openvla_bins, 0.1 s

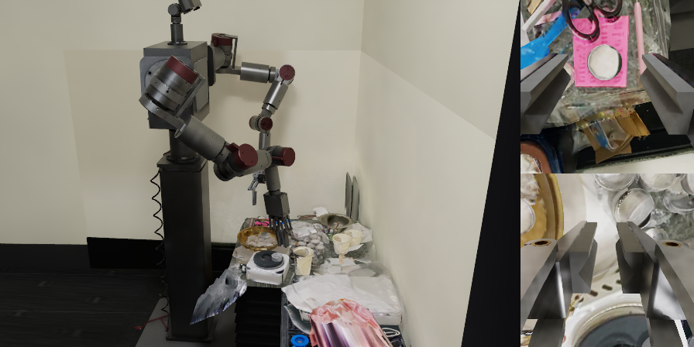R 86 260 1871, 16 93 32, 76 8 -64, 14. L 6 133 2167, -5 99 13, -97 -8 22, 52. Camera 955, 0 -94 -34

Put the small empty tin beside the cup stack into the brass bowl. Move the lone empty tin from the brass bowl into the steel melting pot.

131 132 120 124 127 131 42 128 128 128 128 128 128 164
